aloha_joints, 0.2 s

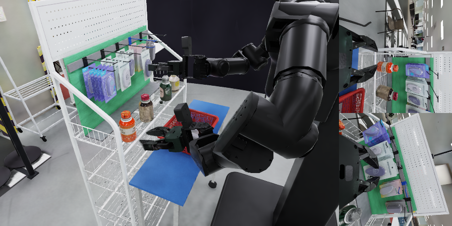R joints -21 -15 58 -103 -39 0 -60, 549 20 242, 99 4 -10, 1 -97 -25, 38. L joints 1 72 -64 -111 50 -33 46, 415 314 87, 96 0 -30, 0 -100 0, 50. Camera 50 872 618, 36 -76 -54, -91 -42 0
[0.023, 1.251, -1.118, -1.935, 0.874, -0.576, 0.802, 0.56, -0.364, -0.267, 1.006, -1.793, -0.679, 0.006, -1.046, 0.43]

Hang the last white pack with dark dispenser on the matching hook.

[0.023, 1.251, -1.118, -1.935, 0.874, -0.576, 0.802, 0.58, -0.372, -0.258, 1.003, -1.772, -0.682, 0.000, -1.035, 0.26]
